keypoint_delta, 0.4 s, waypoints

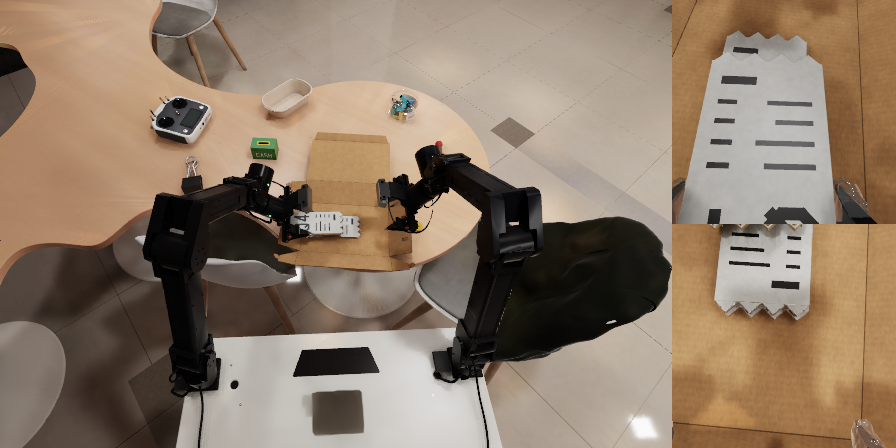R 151 809 533, -56 83 2, 2 0 100, 86. L -70 826 517, 76 65 4, 4 1 -100, 70. Camera 875, 0 85 53, 100 -1 0

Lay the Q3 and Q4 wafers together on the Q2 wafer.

R500500500500500496500500505 L504506498500492494508496480
